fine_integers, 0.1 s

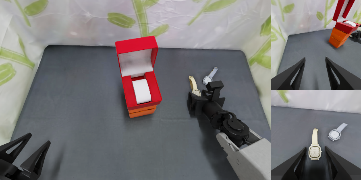R 588 -284 16, 82 9 -56, 11 -99 0, 55. L 412 233 169, 85 -35 -40, -38 -93 0, 57. Base. Camera 389 -18 552, 38 -2 -92, -3 -100 1
58834,-28363,1593,-27291,-1490,-14468,5509,41232,23344,16880,24184,-4740,15811,5716,0,0,0

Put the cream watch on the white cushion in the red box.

58801,-28046,1359,-27243,-1473,-14497,5580,41229,23342,16868,24198,-4713,15807,5788,0,0,3
